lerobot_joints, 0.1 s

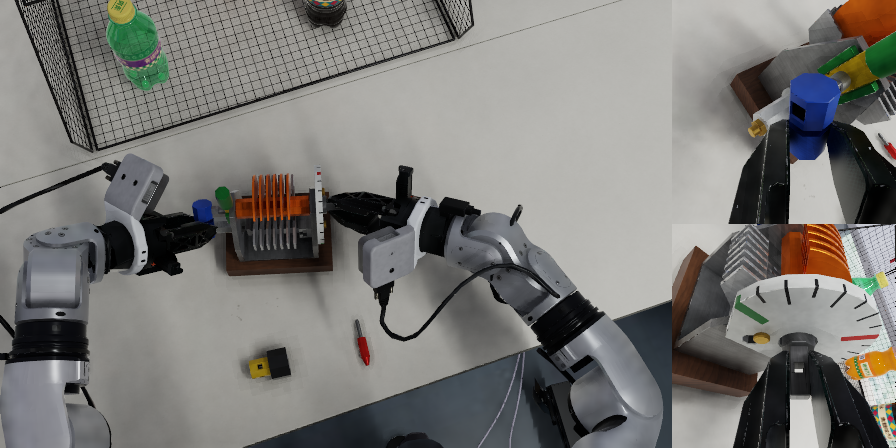R joints -48 -42 35 13 0 -17 33, 369 -29 113, 49 82 -31, 62 -8 78, 10. L joints -74 53 -47 42 -55 53 -57, 376 120 98, 27 -72 -64, -61 -64 46, 20. Camera 87 22 917, 31 -5 -95, -17 -99 0
{"right_j1.pos": -47.7, "right_j2.pos": -42.2, "right_j3.pos": 34.6, "right_j4.pos": 12.9, "right_j5.pos": 0.1, "right_j6.pos": -17.3, "right_j7.pos": 33.5, "right_grip.pos": 12, "left_j1.pos": -74.1, "left_j2.pos": 53.3, "left_j3.pos": -47.1, "left_j4.pos": 42.5, "left_j5.pos": -55.5, "left_j6.pos": 53.0, "left_j7.pos": -57.4, "left_grip.pos": 24}

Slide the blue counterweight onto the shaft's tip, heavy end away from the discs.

{"right_j1.pos": -47.7, "right_j2.pos": -42.2, "right_j3.pos": 34.6, "right_j4.pos": 12.9, "right_j5.pos": 0.1, "right_j6.pos": -17.3, "right_j7.pos": 33.5, "right_grip.pos": 0, "left_j1.pos": -73.5, "left_j2.pos": 53.0, "left_j3.pos": -45.9, "left_j4.pos": 39.9, "left_j5.pos": -56.9, "left_j6.pos": 54.4, "left_j7.pos": -54.6, "left_grip.pos": 0}
